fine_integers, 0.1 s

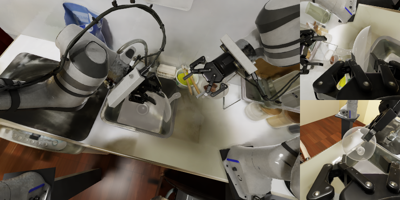R 289 -204 443, -31 80 -51, 91 40 7, 80. L 272 -83 408, -31 -72 -62, -29 69 -66, 40. Camera 73 2 885, 38 -10 -92, -12 -99 6
28879,-20427,44271,-11698,-18610,-7466,8039,27205,-8314,40818,2006,-25014,10789,3968

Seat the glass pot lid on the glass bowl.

28942,-19971,43456,-11704,-18247,-7525,8014,27209,-8311,40818,2000,-25013,10789,225
